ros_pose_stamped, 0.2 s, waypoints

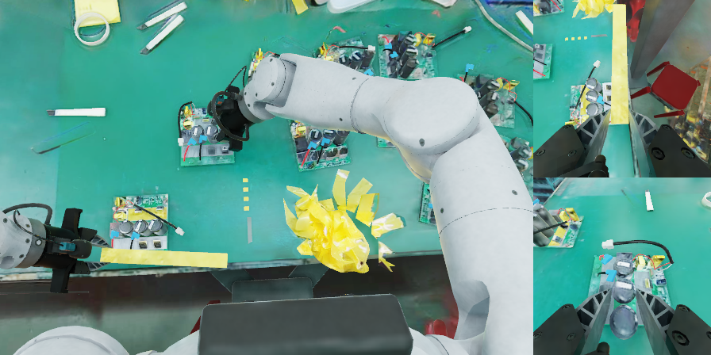R 436 120 49, 0 61 -79, 100 0 0, 30. L 169 323 122, -5 -42 -91, -99 10 1, 26. Camera 95 19 898, 26 -1 -97, -5 -100 0
right_pose: {position: {x: 0.4364, y: 0.1202, z: 0.0486}, orientation: {x: -0.668, y: -0.669, z: -0.228, w: 0.231}}
right_gripper: {position: 0.0300}
left_pose: {position: {x: 0.1685, y: 0.3228, z: 0.1221}, orientation: {x: 0.655, y: -0.723, z: 0.144, w: 0.163}}
left_gripper: {position: 0.0256}

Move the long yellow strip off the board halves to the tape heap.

right_pose: {position: {x: 0.4399, y: 0.1205, z: 0.0456}, orientation: {x: -0.669, y: -0.668, z: -0.228, w: 0.231}}
right_gripper: {position: 0.0000}
left_pose: {position: {x: 0.1684, y: 0.3229, z: 0.1220}, orientation: {x: 0.655, y: -0.723, z: 0.144, w: 0.162}}
left_gripper: {position: 0.0203}
